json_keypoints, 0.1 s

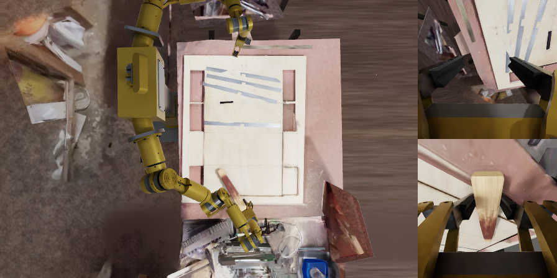R 422 -624 35, -16 28 -94, -87 -50 0, 47. L 414 258 207, -7 4 -100, -32 -95 -1, 90. Camera 278 -312 2025, -2 4 -100, 100 -2 -2
{"right": {"points": [441.7, -657.9, 148.2, 451.1, -607.1, 34.9, 393.3, -640.4, 34.8]}, "left": {"points": [422.1, 253.5, 326.6, 396.3, 205.9, 206.3, 431.7, 309.8, 207.7]}}

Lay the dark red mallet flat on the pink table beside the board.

{"right": {"points": [441.8, -658.2, 148.1, 431.9, -618.6, 34.7, 412.8, -629.7, 34.7]}, "left": {"points": [423.8, 254.5, 325.7, 398.0, 206.4, 205.3, 433.3, 311.5, 206.8]}}
